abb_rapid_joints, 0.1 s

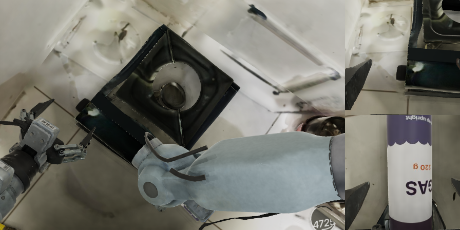R joints 7 84 -107 91 -49 37 -45, 214 -71 66, -13 -21 -97, -82 57 -1, 101. L joints 101 -57 -23 -113 -18 17 5, 334 189 179, 71 -32 -63, -41 -91 0, 101. Camera 289 53 869, 11 -9 -99, 17 -98 11
T_ROB_R: MoveAbsJ [7.3,83.8,-107.3,90.6,-49.0,37.0,-44.6], vmax, fine, tool0;
T_ROB_R: g_MoveTo 100.8;
T_ROB_L: MoveAbsJ [101.2,-57.0,-22.8,-113.0,-17.9,17.3,4.6], vmax, fine, tool0;
T_ROB_L: g_MoveTo 100.8;

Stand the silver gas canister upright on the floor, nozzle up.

T_ROB_R: MoveAbsJ [3.3,84.5,-108.7,85.2,-51.6,37.2,-41.6], vmax, fine, tool0;
T_ROB_R: g_MoveTo 101.4;
T_ROB_L: g_MoveTo 101.4;
